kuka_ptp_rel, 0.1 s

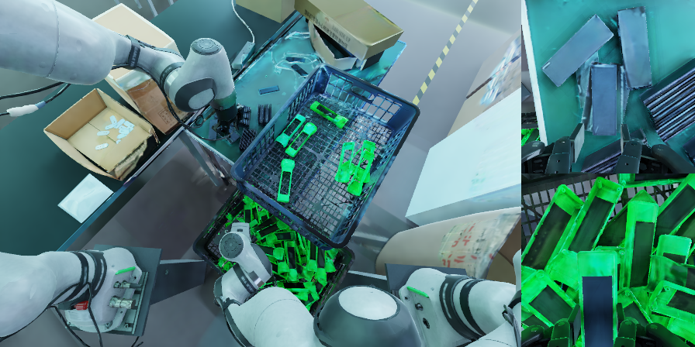R joints -73 -76 157 -92 60 154 -3, 95 97 -229, 0 0 -100, 73 -69 0, 40. L joints -7 35 -25 -113 24 143 -99, 517 155 52, 0 0 -100, 78 -63 0, 43. Camera 74 -10 731, 37 6 -93, 6 -100 -4

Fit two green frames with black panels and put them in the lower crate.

R: PTP_REL {A1 0.84, A2 -0.88, A3 -0.99, A4 0.61, A5 1.88, A6 -0.79, A7 -0.63}
R: GRIP(0.1)
